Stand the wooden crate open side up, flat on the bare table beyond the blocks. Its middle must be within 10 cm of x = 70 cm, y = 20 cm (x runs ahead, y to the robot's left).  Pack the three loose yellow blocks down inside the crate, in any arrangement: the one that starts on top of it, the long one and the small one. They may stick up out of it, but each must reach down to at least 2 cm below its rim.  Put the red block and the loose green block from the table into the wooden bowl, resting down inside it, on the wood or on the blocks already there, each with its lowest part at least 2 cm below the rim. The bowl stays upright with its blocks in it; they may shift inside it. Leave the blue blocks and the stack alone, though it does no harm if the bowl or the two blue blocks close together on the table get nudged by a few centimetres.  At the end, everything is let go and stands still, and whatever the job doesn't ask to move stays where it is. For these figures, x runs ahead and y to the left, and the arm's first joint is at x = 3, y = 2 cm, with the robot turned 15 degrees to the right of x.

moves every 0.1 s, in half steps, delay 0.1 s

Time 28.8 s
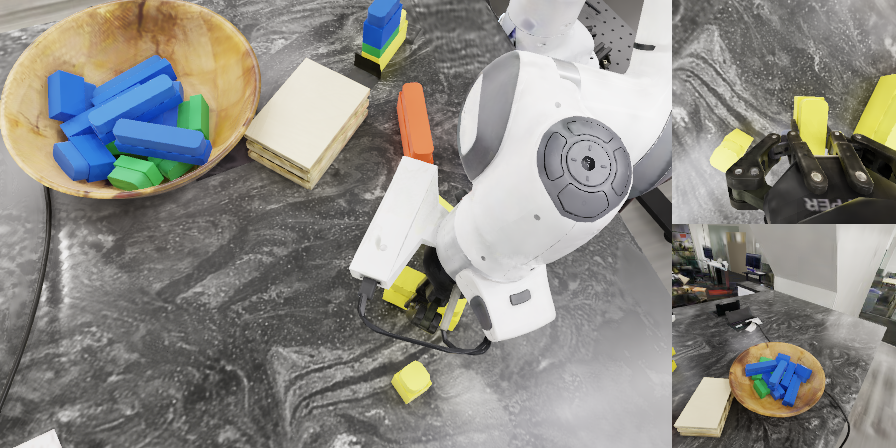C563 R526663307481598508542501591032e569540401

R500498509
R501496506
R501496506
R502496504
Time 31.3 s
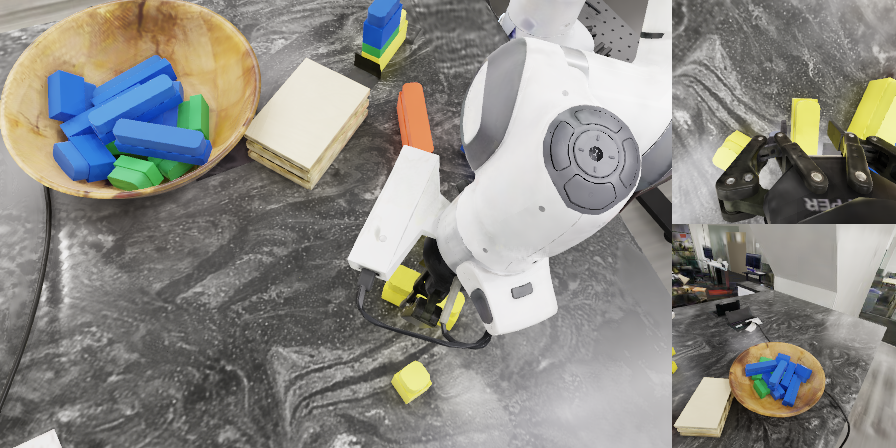C563 R525658308480597510543499590057e571539403

R518388540492526493500
R515404562488538490500
R511420575488544490500
R508440588487550491500
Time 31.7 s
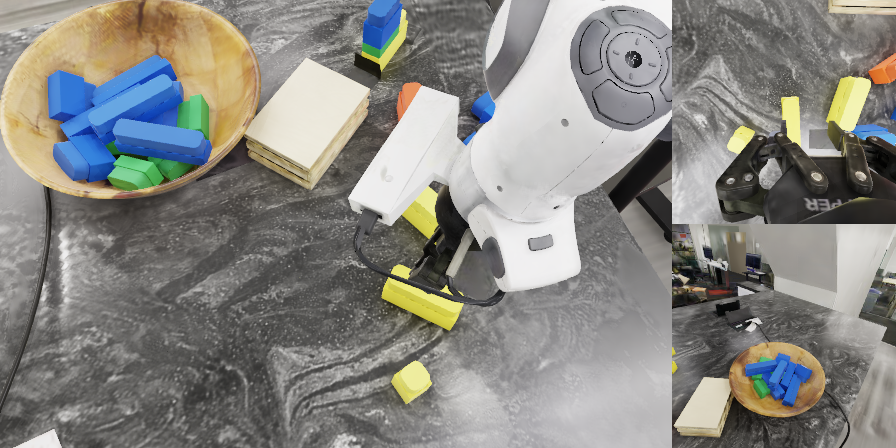C563 R527642313484598509553501585057e577535412

R509452594487554491500
R509472572490540494500
R510476573490540494500
R510480578490544494500
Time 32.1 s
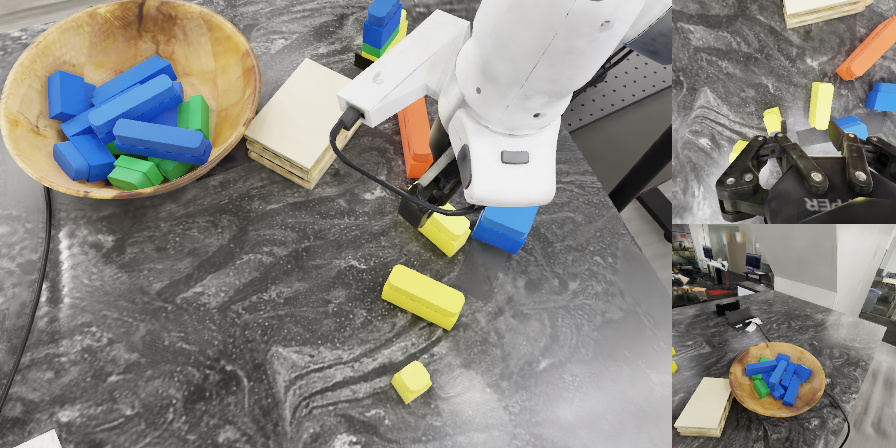C563 R527634326490599507571502570057e585533424

R507486564493536495500
R504488572491540496500
R504490579490544494500
R504494565490536494500
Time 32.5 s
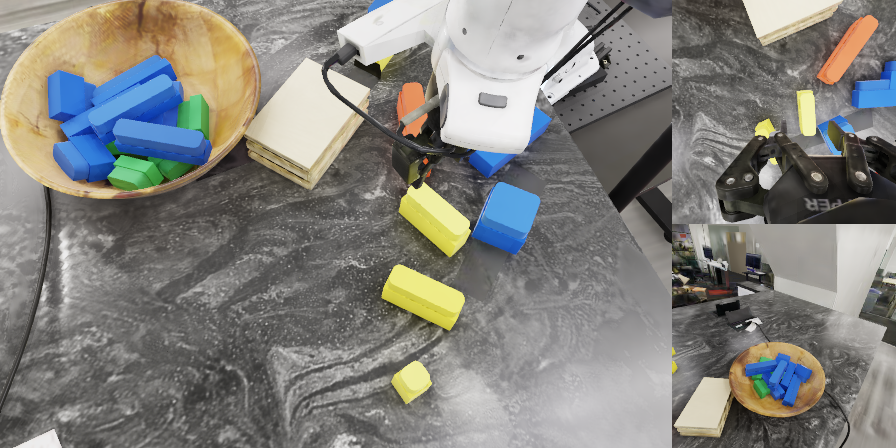C563 R528632335493599507582502558057e589533431

R501500573490540494500
R502504580490544494500
R503506564491536496500
R501516569491538496500
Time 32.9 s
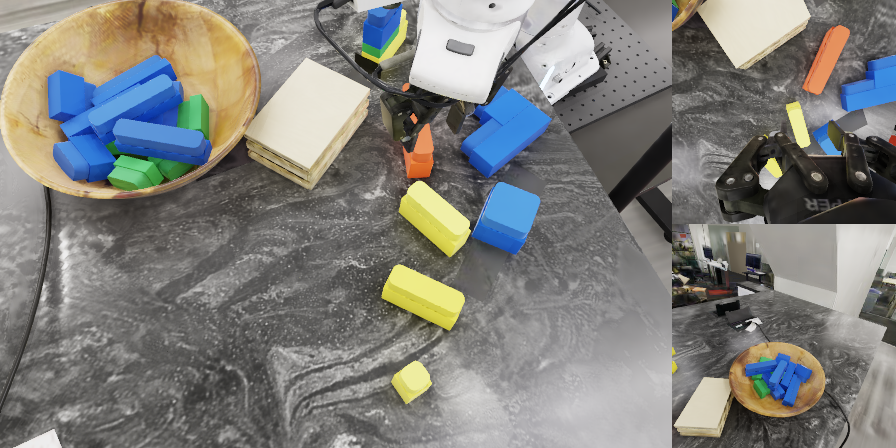C563 R527632346496600505591501542057e595534438

R500522567491540496500
R498524559492538497500
R496530547490530498500
R496532531491524500500
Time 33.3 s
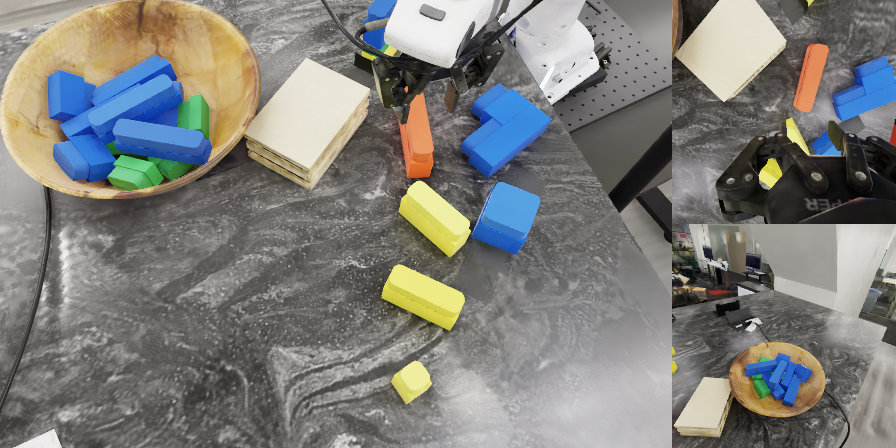C563 R527635356500600505596499527057e600536443

R494534519491520500500
R492530511492516502500
R491526504492514502500
R490522503490512503500
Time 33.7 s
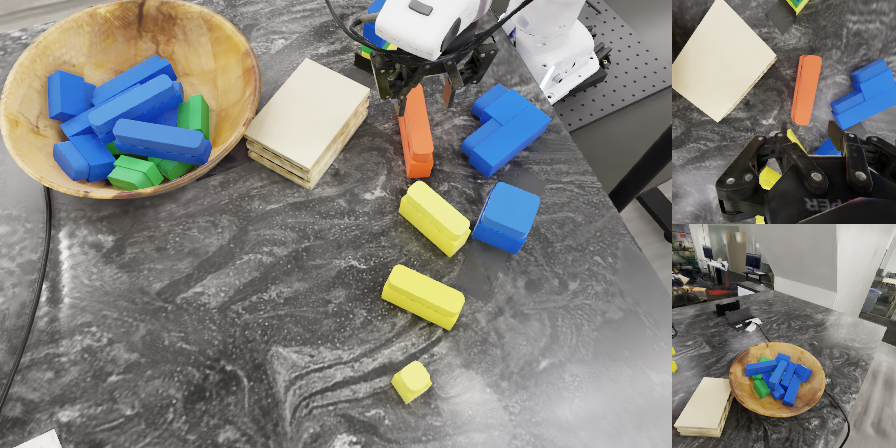C563 R528640362501600504598498520057e602537445

R491518500490512503500
R491516500490512503500
R491516500492512502500
R490514498492510502500
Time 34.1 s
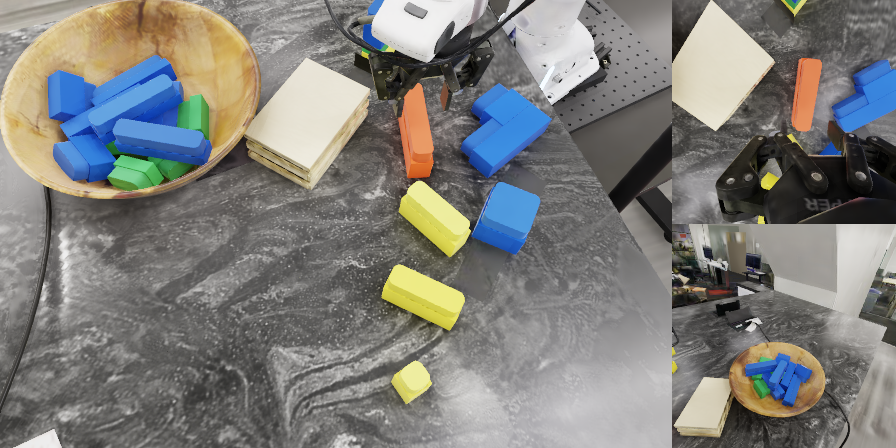C563 R527642363501600504599499517057e602537446

R491510496492508502500
R489504492492508502500
R490502489492506502500
R490500489492506502500
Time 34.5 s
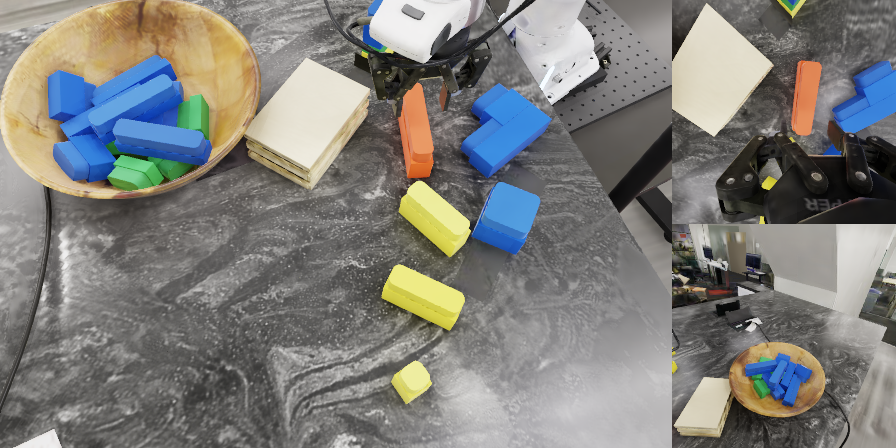C563 R527644364501600504599498516057e602537446

R490500489492506502500
R492500493495506503500
R496500496496504502500
hold
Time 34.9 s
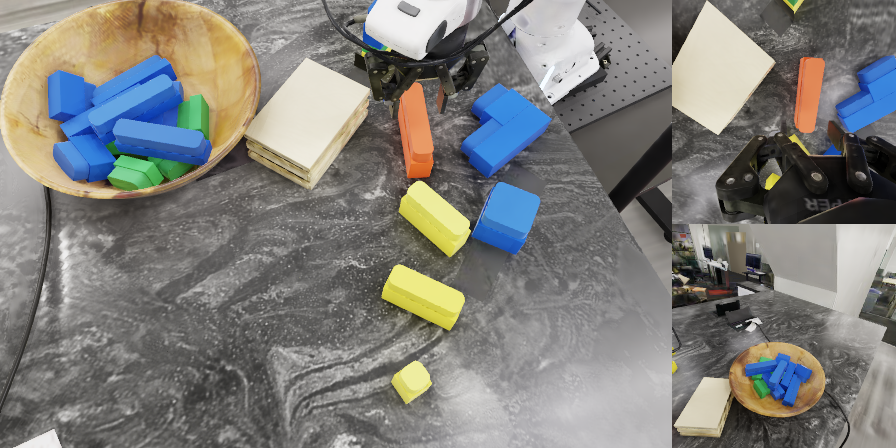C563 R526644363500600501599499514057e602537446

hold
hold
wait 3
R503518514496500500500
R504536527491502500500
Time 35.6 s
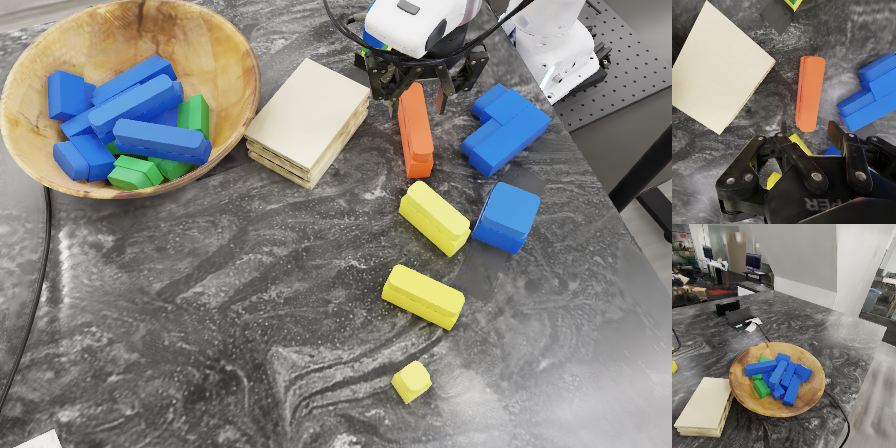C563 R526644363500600500599500513057e603537446

R508558538496506500500
R512570546503506501500
R508566534
R504558518
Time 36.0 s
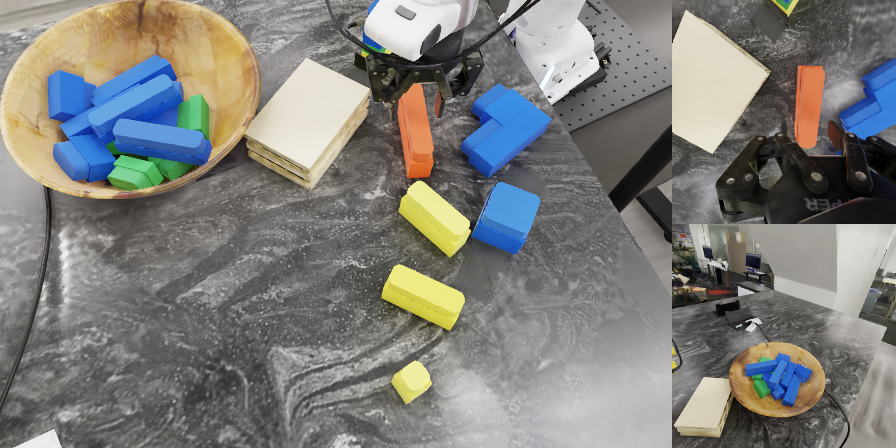C563 R527652368500600498600500509057e604537447

R499544507
R496536500
R496528497
R496524497
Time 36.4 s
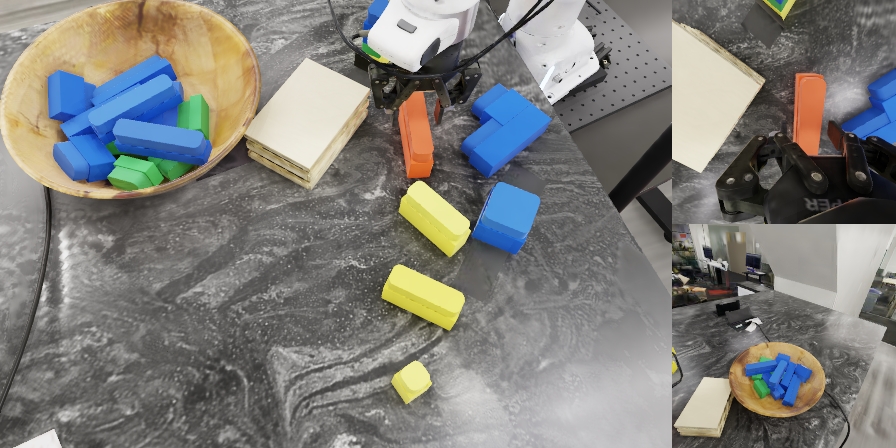C563 R528658370500600498600500508057e603537446

R500516500
R502512504
R502508504
R500506500
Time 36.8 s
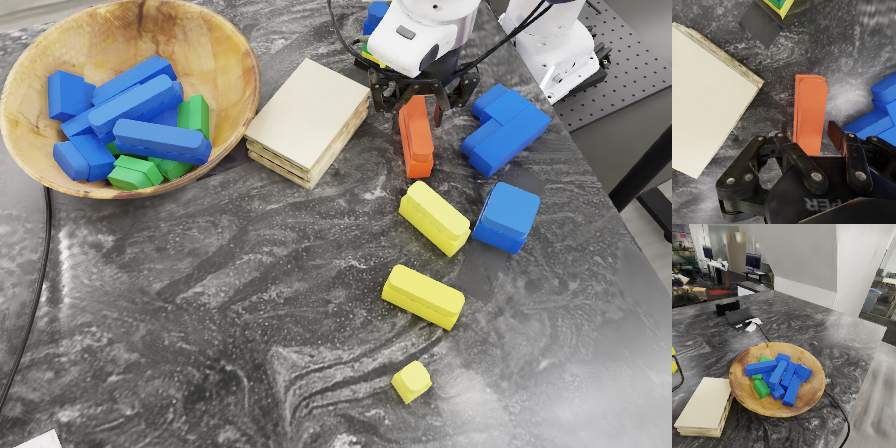C563 R528660370500600499600500508057e602537445

R500504500503500501460
R499502498503500501460
R499502498503498501460
R499502498503498501460
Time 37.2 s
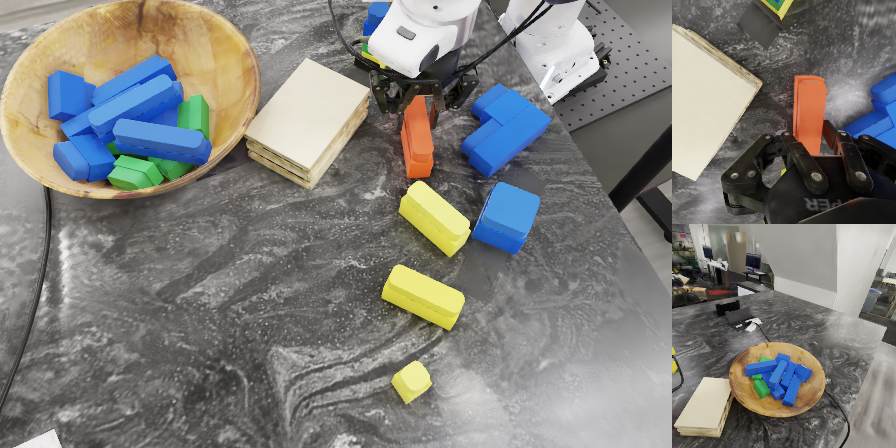C563 R528660370500600499600500508039e602537445

R497502499503498501465
R498502501502500499475
R498502501502500499476
R498502501502500499476
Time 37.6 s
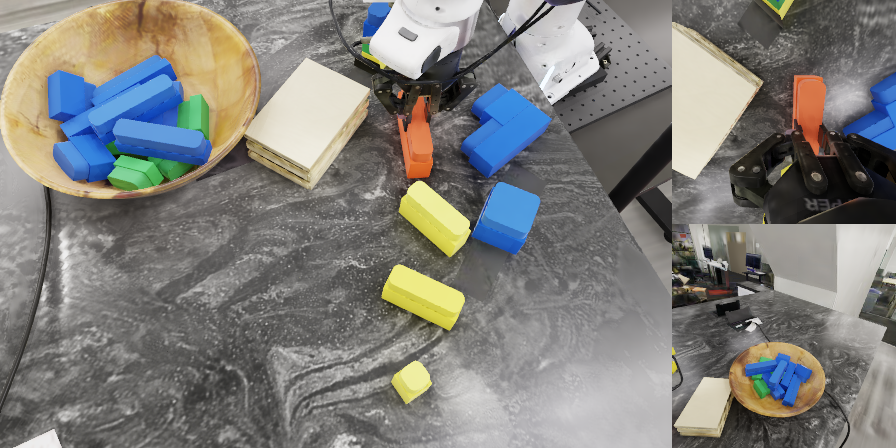C563 R528660370500600499600501508023e602537445

R498502501502500499476
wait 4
R500482500
R500464500
R487428504
R475396508500498500490
R444374517495488503490
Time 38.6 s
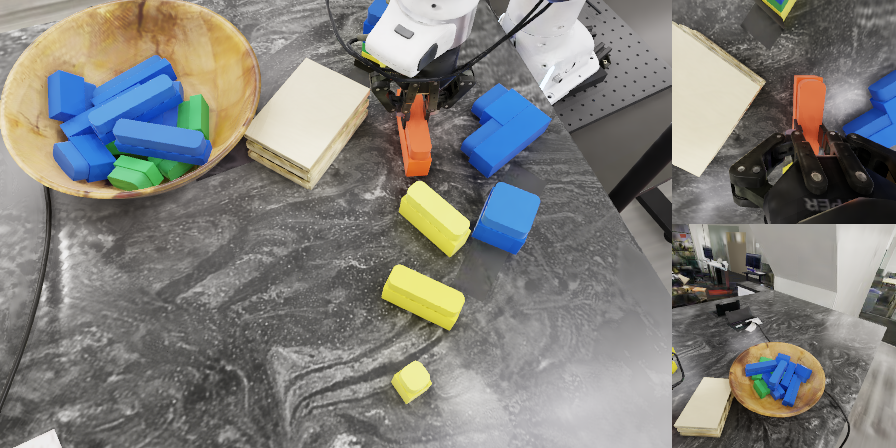C563 R527655370501600500600499507023e603537445

R421366526490480503490
R400376537488470504490
R387388543487464502490
R394410542492464502490
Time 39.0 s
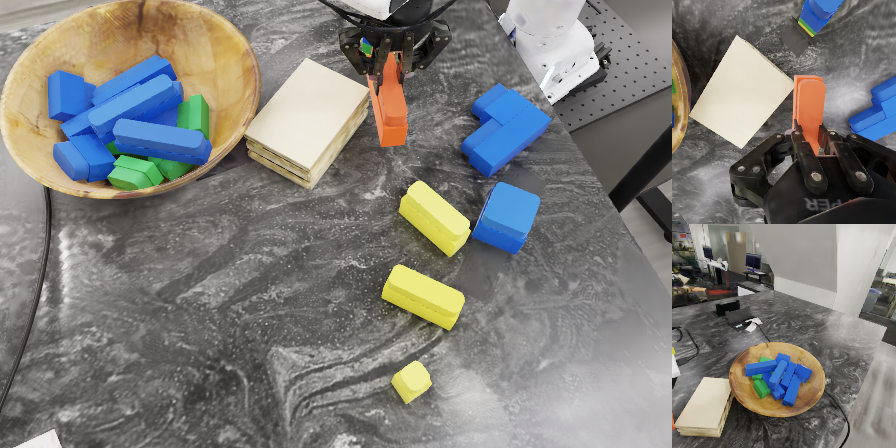C563 R515640372498600496599503515023e604538447

R402430538494466501490
R411444531497466499490
R436460521499474498490
R436464521501474497490
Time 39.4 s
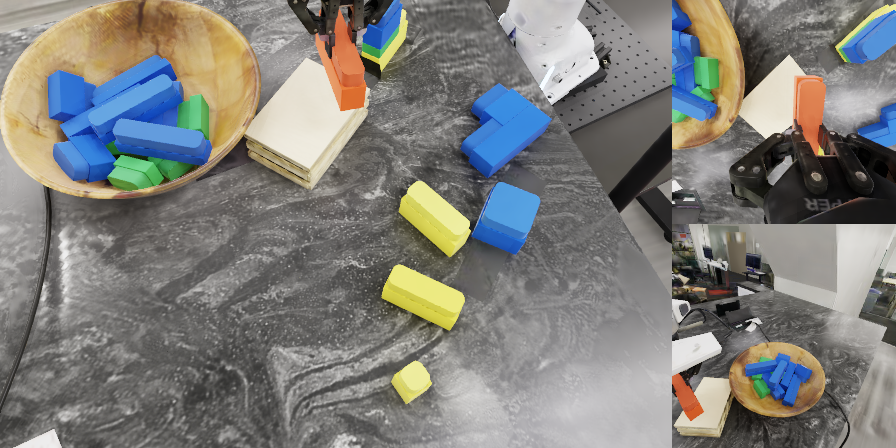C563 R499630378497600491595506529023e599536446

R431464523502472499490
R420462529504468498490
R436466525504474498490
R433470527504474498490
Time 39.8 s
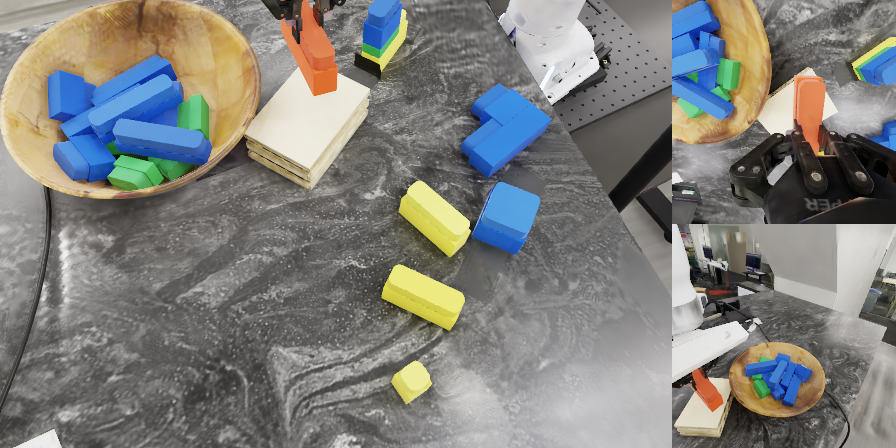C563 R490627381497600492592506538023e594535444

R427472528505472497490
R418470532505468497490
R435474526505474497490
R430478526505472497490
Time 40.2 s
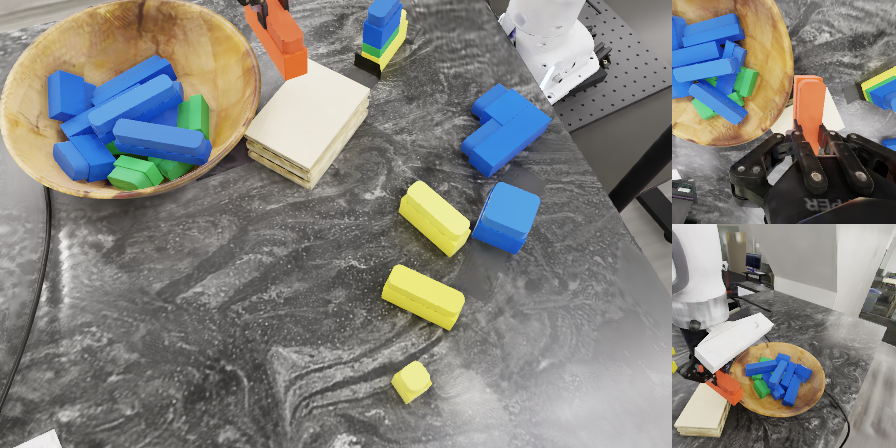C563 R477624385497600494587506549023e586534439

R426482526507470496490
R421484530509468496490
R432484525507474496490
R444496521507478496490
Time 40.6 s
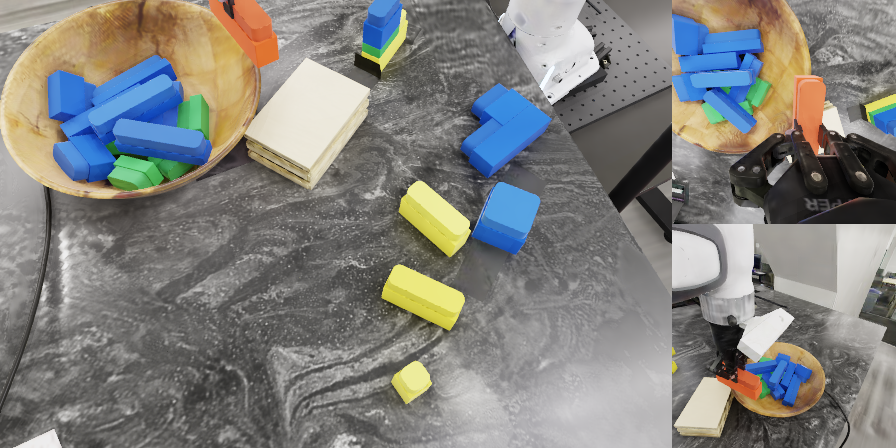C563 R467624389498600497581503559023e578534434

R456502515504482496490
R465506515503484496490
R473504513503488496490
R479500511501490497490
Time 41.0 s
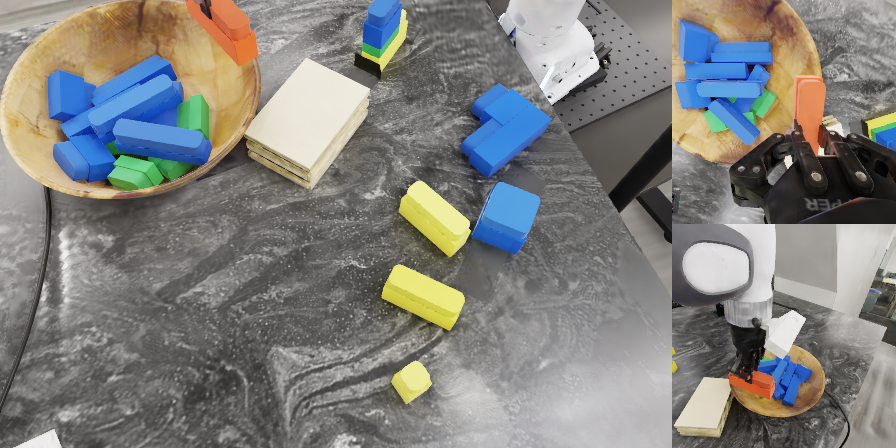C563 R461627391499600499578501563023e572534430

R481496507499490498490
R483494506497490499490
R483494506497490499490
R482494504497492499490
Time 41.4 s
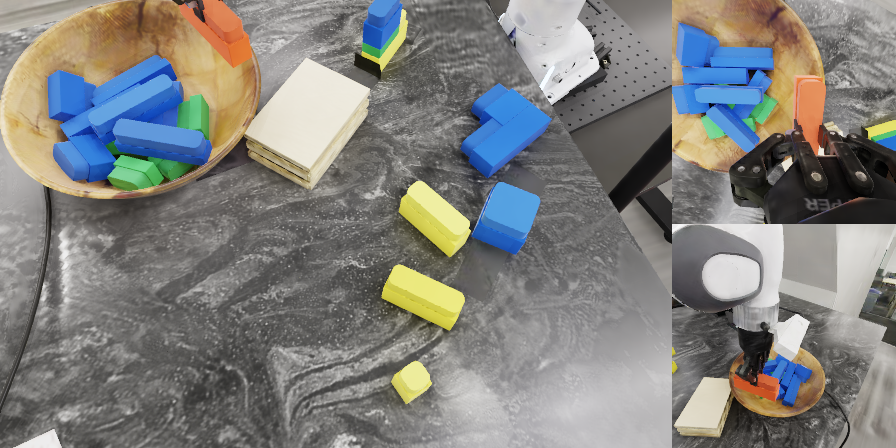C563 R459629392500600501577499564023e569534428

R484492504497492499490
R487490500496494500490
R493486499496494500490
R495484498494494501490
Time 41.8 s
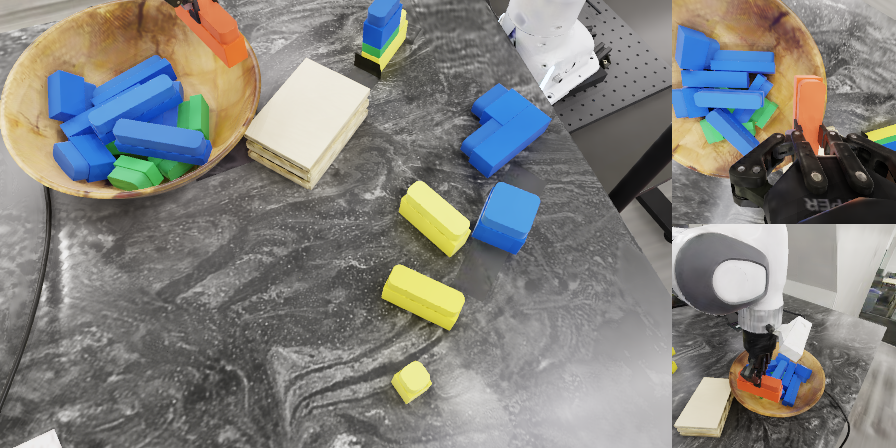C563 R457631393501600502576498565023e567535427

R496482497494494501490
R498482496494494501490
R500484496494496501490
R503488496
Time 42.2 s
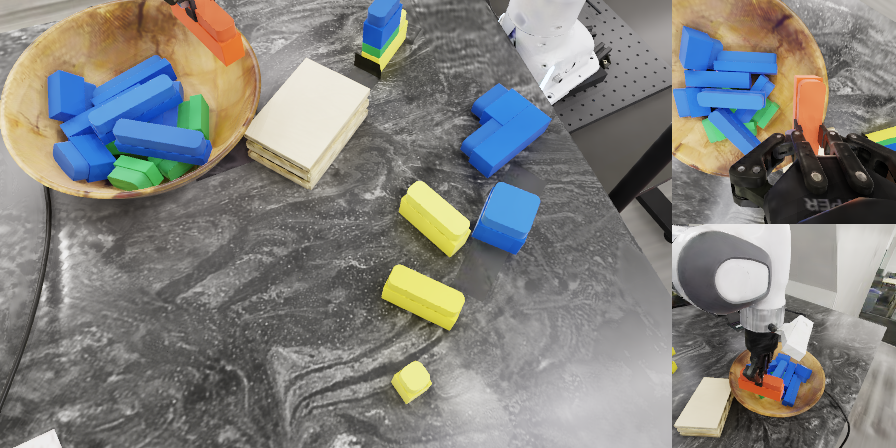C563 R456630393500600501575499566023e567535427

R507492496
R509496496
R510498497
R510500497
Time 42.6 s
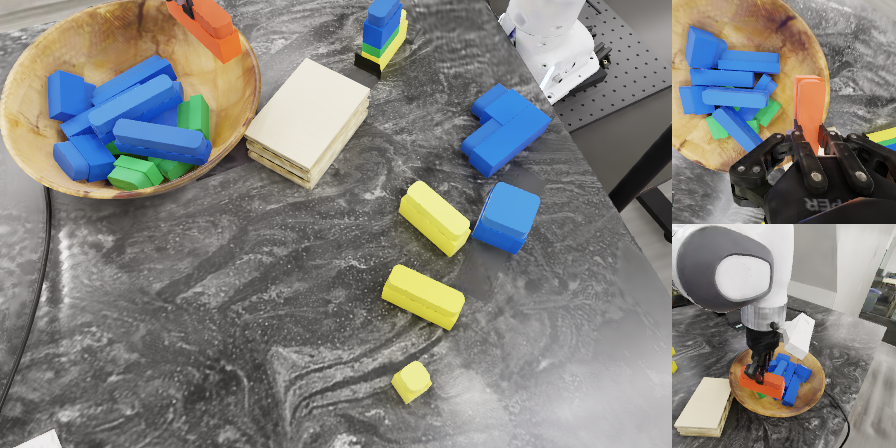C563 R455628392500600500574501567023e567535427

R509502500
R508502503
R506502504
R505502502
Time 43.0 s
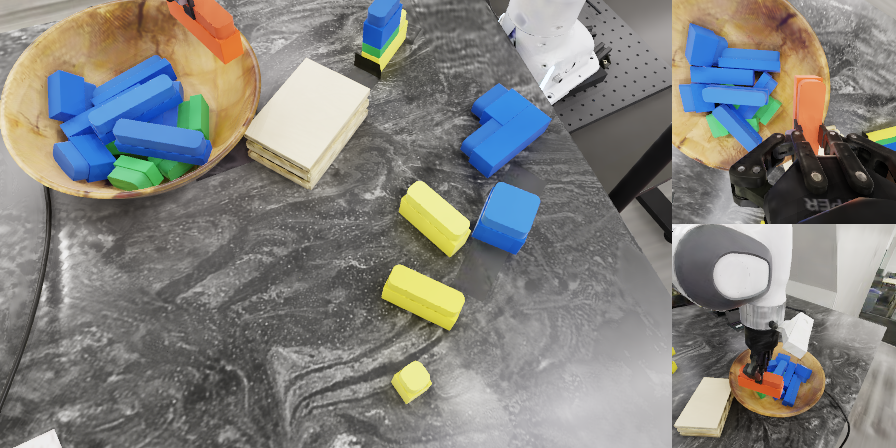C563 R456628392500600500574500567023e568535427

hold
hold
hold
hold
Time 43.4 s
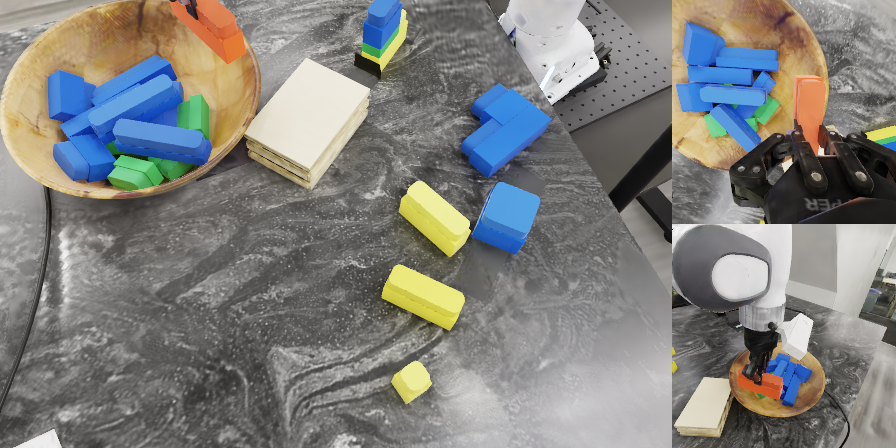C563 R456629392500600499574500567023e567535427

hold
R474504497502500499490
R451510495504502498490
R438536493
R431564492503500501490
R436576492
R445592496
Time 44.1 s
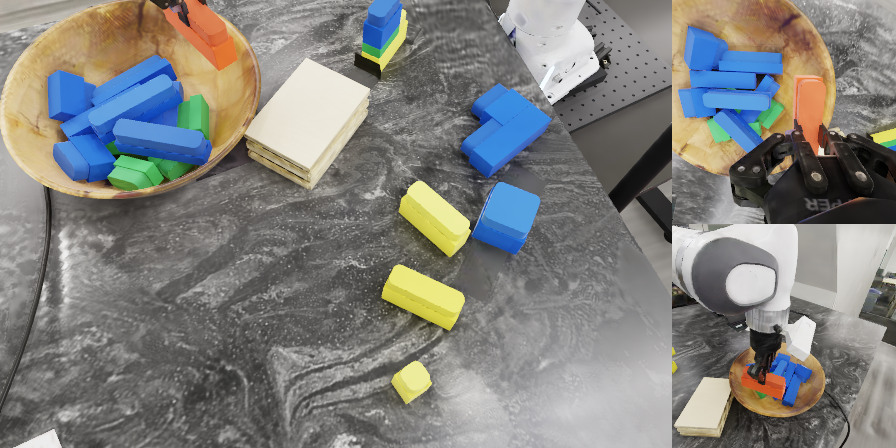C563 R453632392501600500575499566023e564536424

R454596498
R462588501
R472578503
R476560505
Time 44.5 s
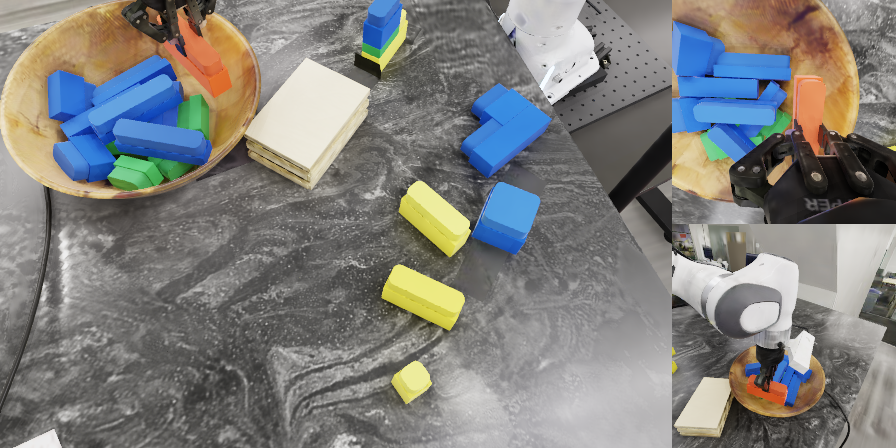C563 R449645391502600501575498566023e558538419

R478546504
R479534504
R479528504
R485524505
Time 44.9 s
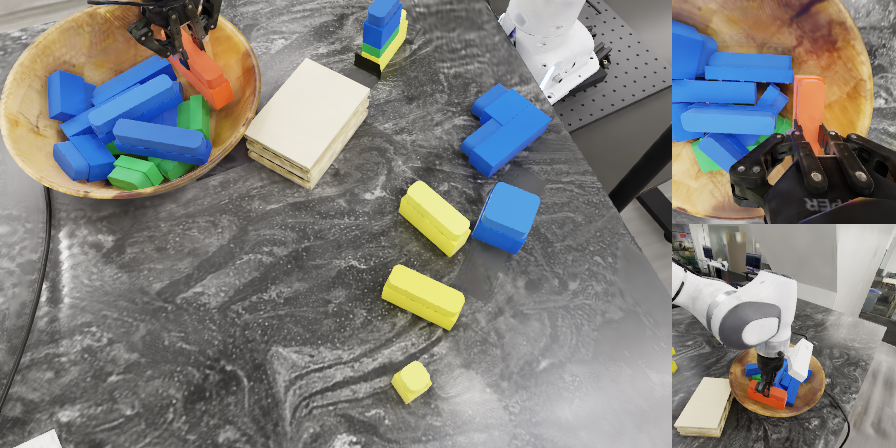C563 R449650391502600501575498566023e555539418

R488520508
R488520508499498503522
R488520508499498503522
R488520508499498503522
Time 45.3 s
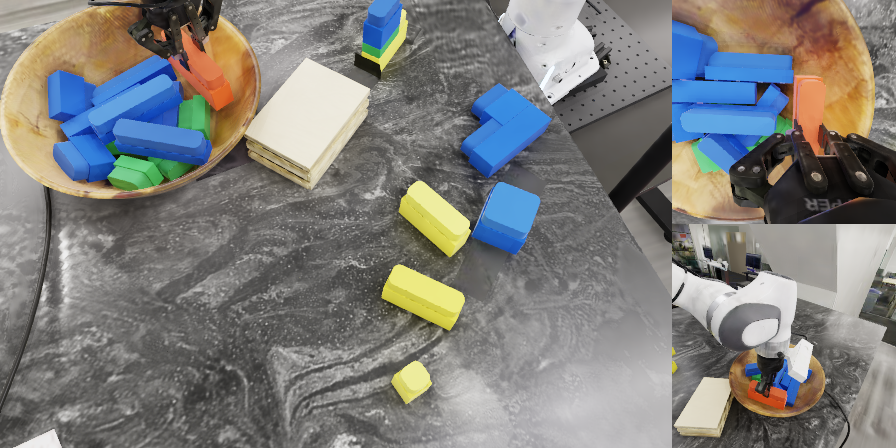C563 R449650391502600501575498566027e555539418

R487518506497496504514
R485514505498496505505
R487512504
R489508501
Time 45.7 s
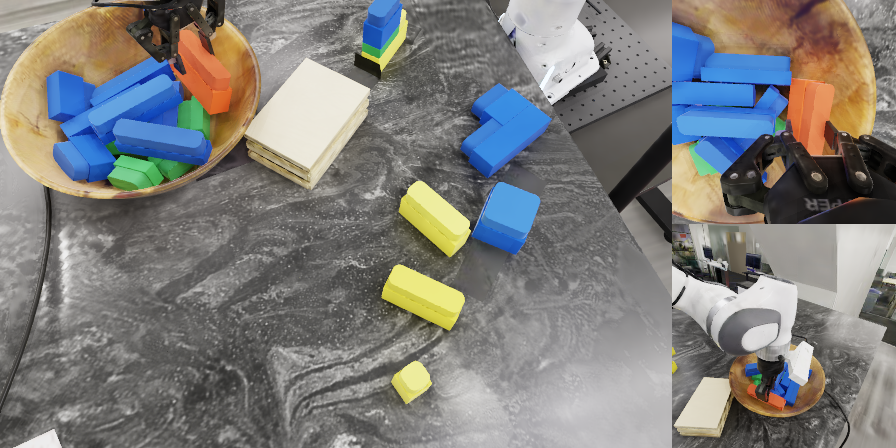C563 R448652392501600500575499567045e555539418

R495504498
R497502495
R498500496
hold
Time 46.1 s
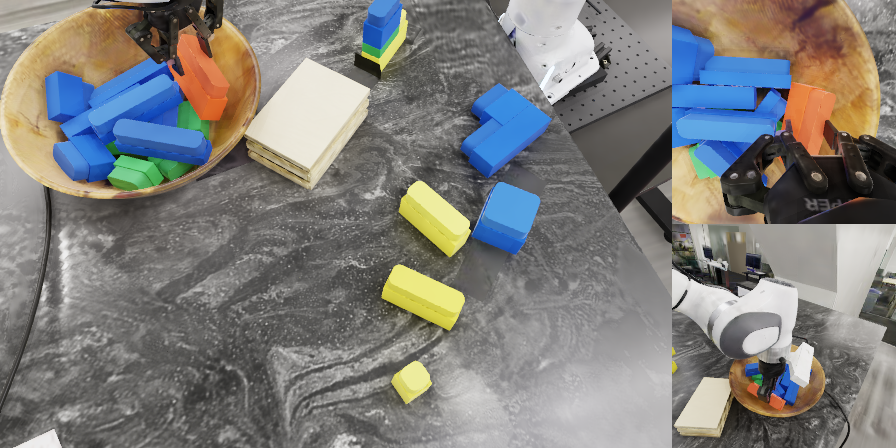C563 R448653392500600500574500567045e555540418

hold
R498478501
R498458501
R504430491503510501500
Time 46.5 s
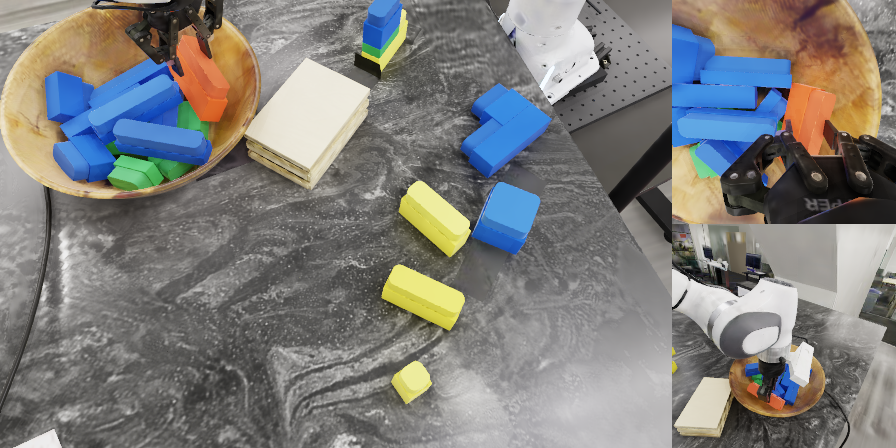C563 R447653392499600500574500567045e555539418

R516408483504518504500
R528408475510532506500
R536418473514544511500
R540436473515550513500
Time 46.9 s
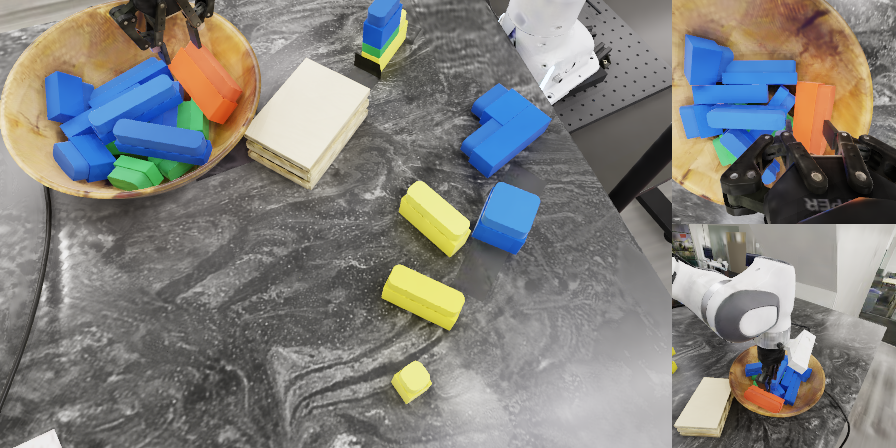C563 R446643388495600500579504561045e558538419

R542452477518554513500
R542466481518556513500
R542470486519556515500
R542472486519556515500
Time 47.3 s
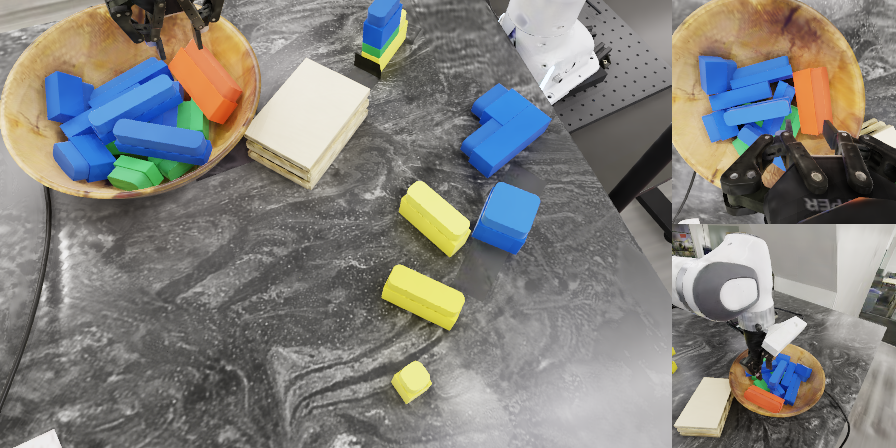C563 R449636382488599508591507541045e562537421

R542472486519558515500
R541472484519558515500
R538472486520558517500
R535472485520558517500
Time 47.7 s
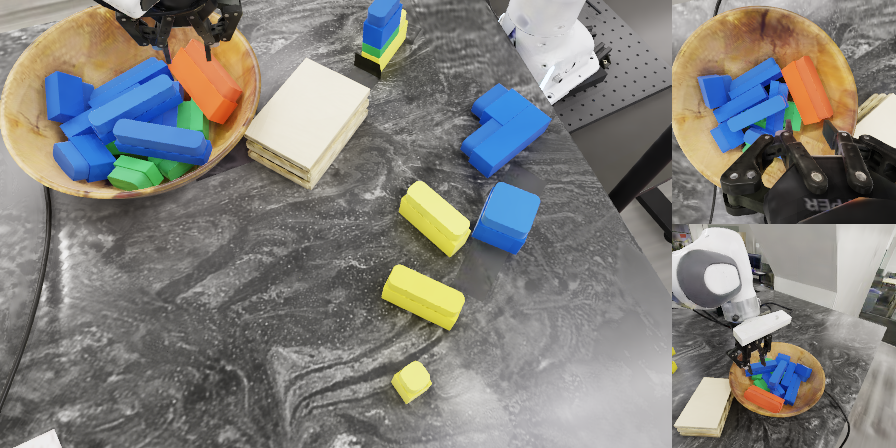C563 R453634377484597518598512517045e564536420

R530472485522558518500
R525474483522558518500
R521476480523558520500
R516482479525560519500
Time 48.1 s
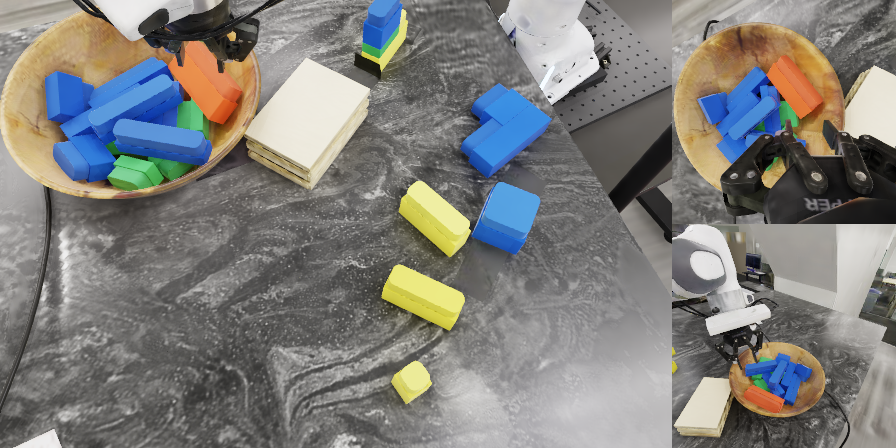C563 R458632372484594529598519492045e565536418

R514486479526560521500
R513488478526560521500
R512490479527558522500
R511490477529558521500
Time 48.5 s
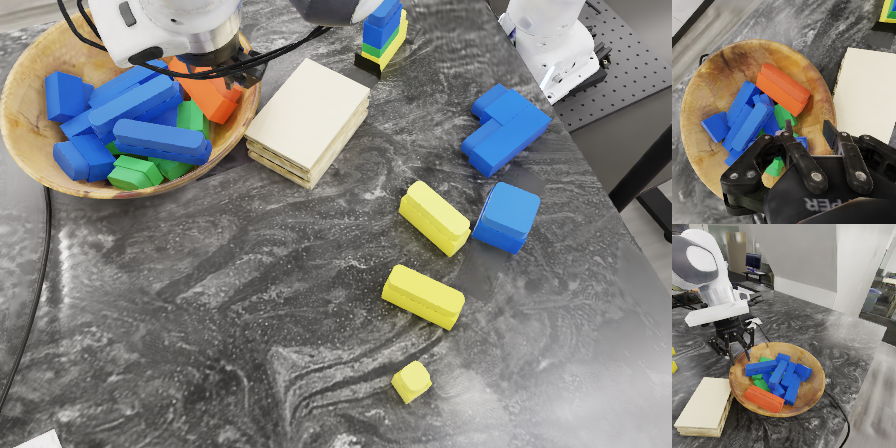C563 R462632367486591540591527469045e562538412

R511490477529558521500
R511492477529558521500
R511494477530558523500
R511498477530558523500
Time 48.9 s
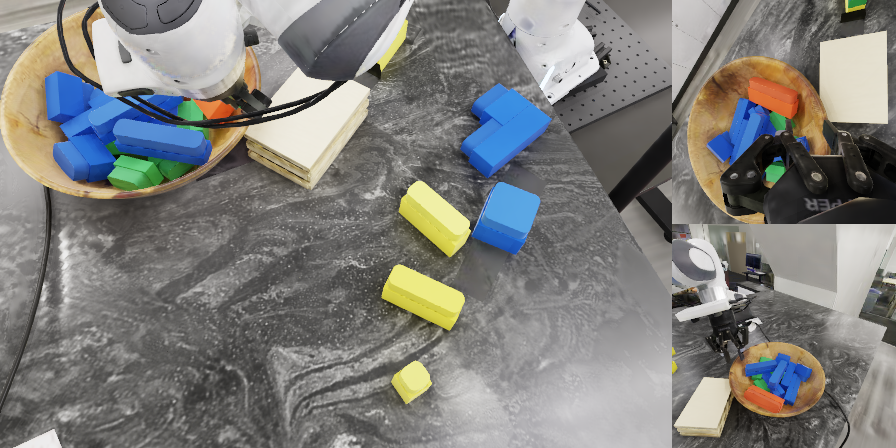C563 R466633363492586551578537450045e558542404

R513500476530558523500
R513502473528560524500
R515504472527560522500
R516506474527560522500
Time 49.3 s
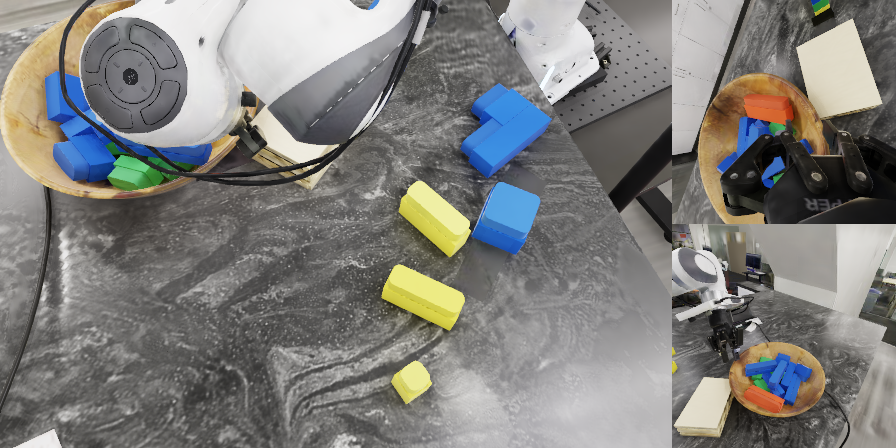C563 R468636359499579561560549437045e554548395

R514506475528558524500
R513506478528558524500
R515508477530558523500
R516508479530558525500
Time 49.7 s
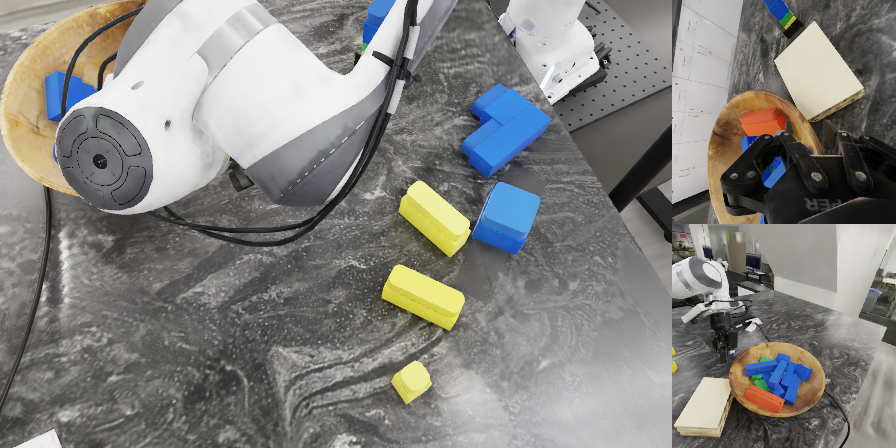C563 R471640355510574566538559429045e549556386

R514510479530558525500
R514510479530556525500e462584445
R515512481531556527500
R516512483531556527500
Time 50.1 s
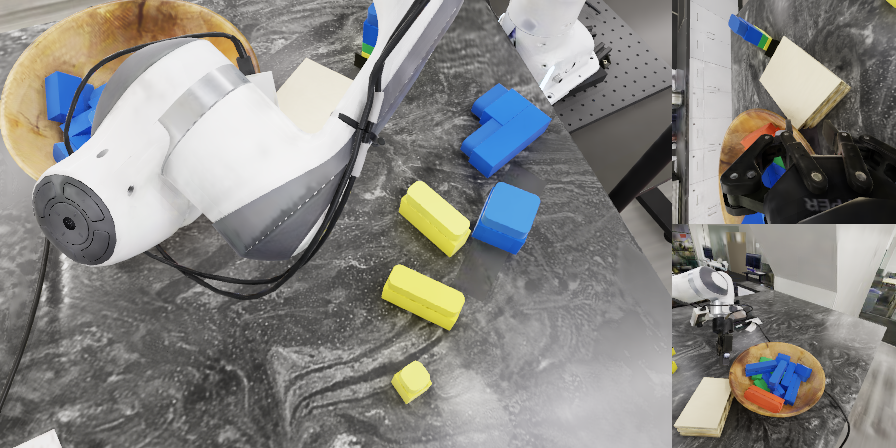C563 R474645352522568570515568428045e544565379

R515514486530556525500
R514518488530556525500
R515524490530556525500
R518524500527544522500
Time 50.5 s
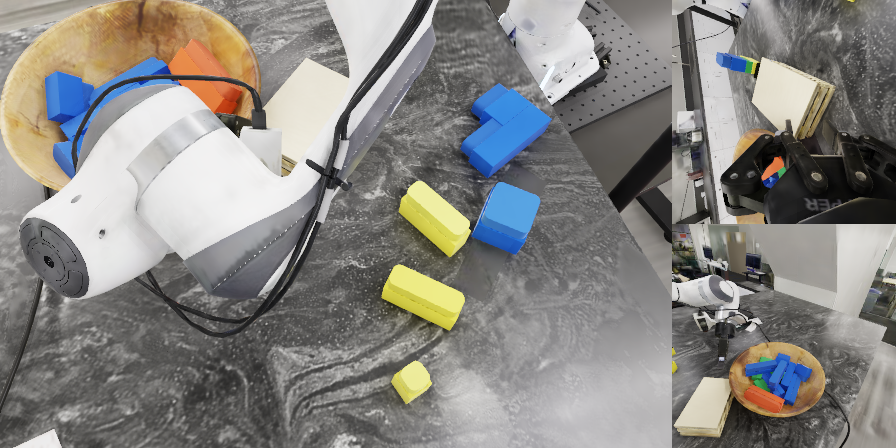C563 R477651350534564569491576435045e539575375

R520520508522532518500
R520510513519522515500
R521500514515518513500
R519496515514514511500
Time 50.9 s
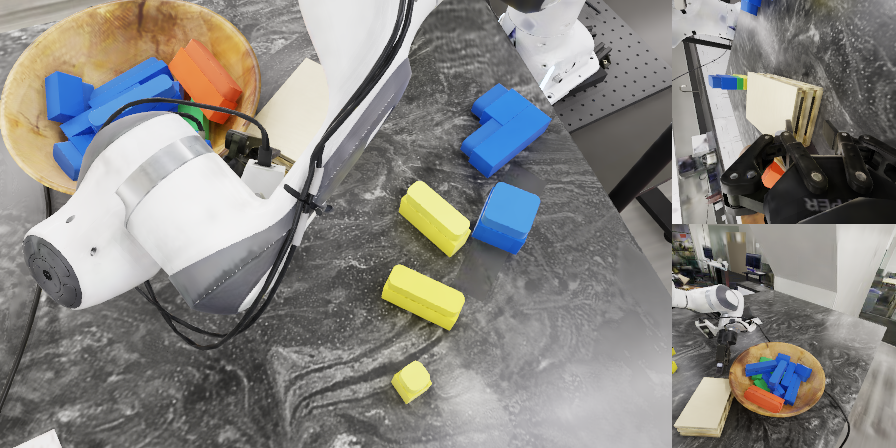C563 R479657350541561568478579443045e536580373

R517496516513512512500
R517498516512512510500
R517498516510512511500
R517498516510510511500
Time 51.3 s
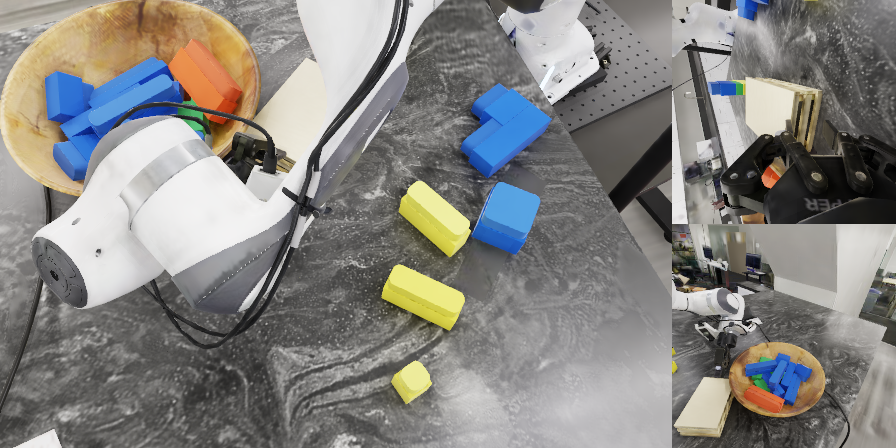C563 R480659351542560568475580445045e536580373

R514494515510508511500
R513490513509508509500
R513490512509506509500
R513490512509506509500
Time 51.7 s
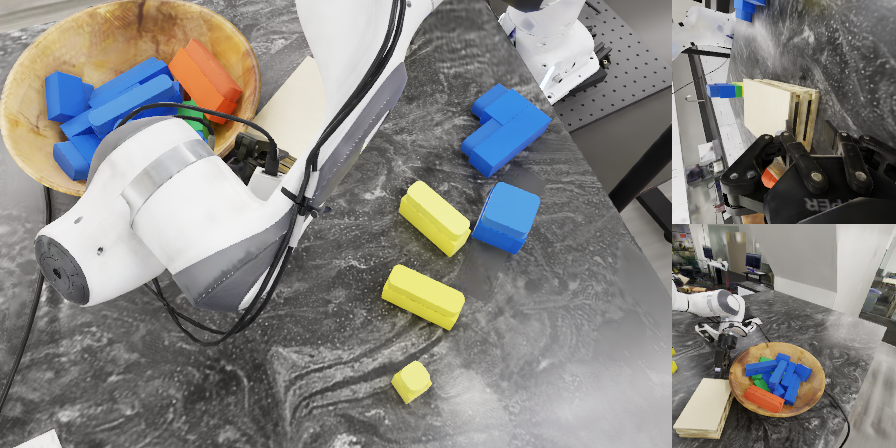C563 R481660352543560568474580446045e536580373

R513488512509506509500
R513488512509506509500
R511488508506504508500
R509490504504502504500
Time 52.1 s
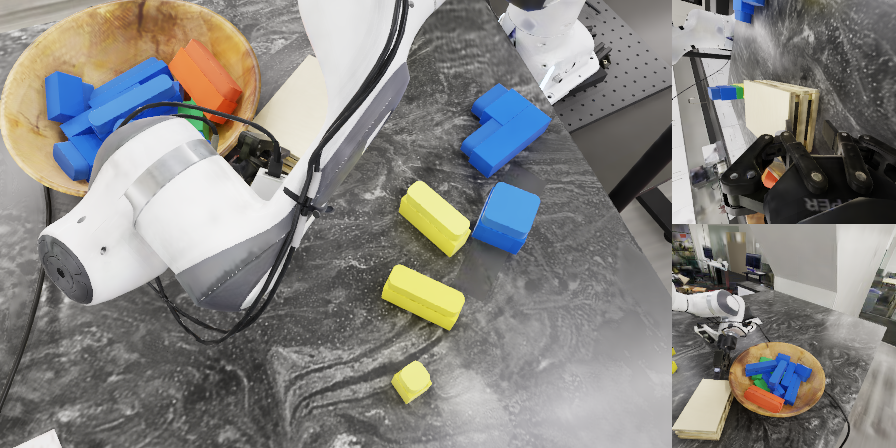C563 R482660353543559569471581449045e537579373

R505492502
R503492501
R498494501
R496496500
